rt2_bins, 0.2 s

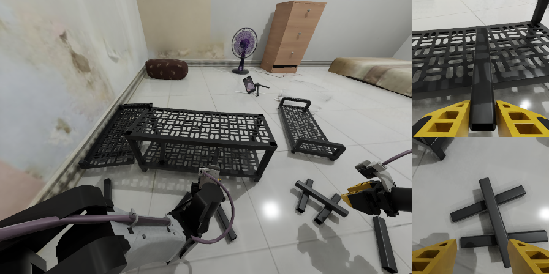R 243 -475 146, 52 34 -78, 43 -90 -11, 47. L 339 -42 96, 91 -25 -34, -27 -96 0, 22. Camera 59 -2 547, 76 -5 -65, -4 -100 3

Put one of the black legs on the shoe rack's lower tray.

0 123 115 115 127 119 135 131 124 141 128 128 128 134 255
